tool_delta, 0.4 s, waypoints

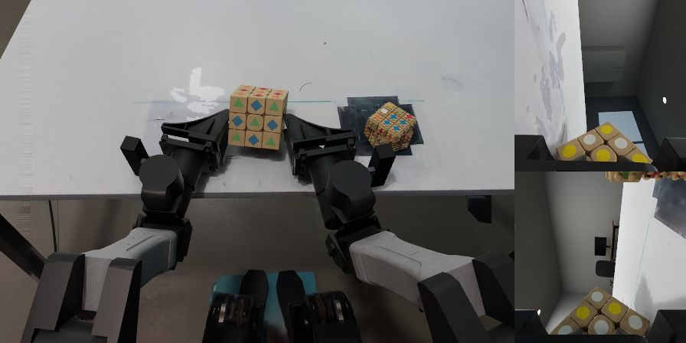R 48 565 508, -17 -7 98, 3 100 8, 38. L -57 569 525, 26 -11 96, -3 -99 -10, 38. Camera 629, -1 81 59, 100 1 0

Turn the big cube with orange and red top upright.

R512500485487502503501 L495500477518494499501
